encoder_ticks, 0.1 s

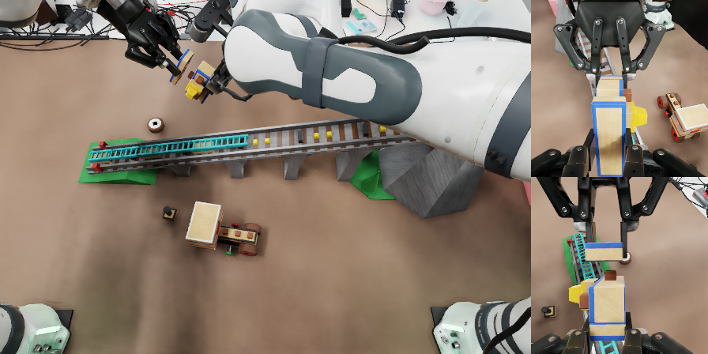R joints 78 26 -34 -92 41 139 -43, 489 90 324, 18 51 -84, 93 -38 -4, 32. L joints 10 16 -33 -99 -39 106 103, 519 167 346, -29 -66 -70, -93 38 4, 31. Camera -1 -5 847, 45 -3 -89, 0 -100 3
2937,2342,1661,997,2510,3635,1562,32,2164,2227,1674,916,1609,3254,3223,31

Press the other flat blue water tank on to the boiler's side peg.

2937,2342,1661,997,2510,3634,1562,0,2157,2240,1669,916,1609,3267,3214,0
